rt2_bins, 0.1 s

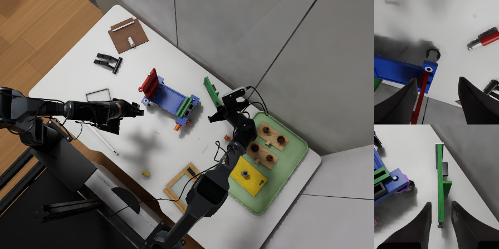R 539 -132 111, 30 64 -71, 91 -42 0, 26. L 296 123 136, 43 3 -90, -40 90 -16, 52. Camera 204 -239 1191, 16 14 -98, 64 -77 0

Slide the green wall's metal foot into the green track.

0 128 128 128 128 128 128 189 132 127 125 135 126 120 123
